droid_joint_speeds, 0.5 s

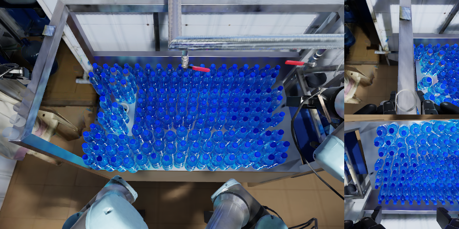R joints 44 -127 110 -95 -71 -41, 370 -379 518, 48 -3 -88, 3 100 -2, 88. L joints -41 -73 -98 -81 71 -135, 452 490 522, 44 1 -90, 2 -100 0, 35. Camera 82 2 1064, 41 1 -91, 1 -100 -1

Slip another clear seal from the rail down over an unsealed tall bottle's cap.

[0.00, 0.00, 0.00, 0.00, 0.00, 0.00, 0.00, -0.78, -0.08, -0.28, 0.56, 0.56, -1.27, 1.00]
